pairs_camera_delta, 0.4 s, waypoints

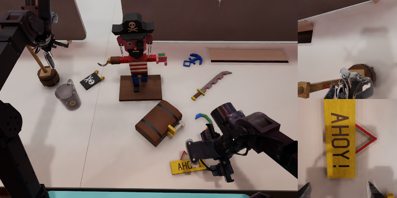R 183 192 622, -25 56 79, -15 -83 54, 59. L -389 -200 699, -47 -6 88, 86 19 47, 4. Camera 690, -1 -54 -84

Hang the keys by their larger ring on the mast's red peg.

R: position x=+0 y=+0 z=+0 rotation rx=-0.2 ry=+0.2 rz=+0.0 grip=+1 | L: position x=-7 y=+0 z=-1 rotation rx=+0.0 ry=-0.6 rz=-0.1 grip=-4
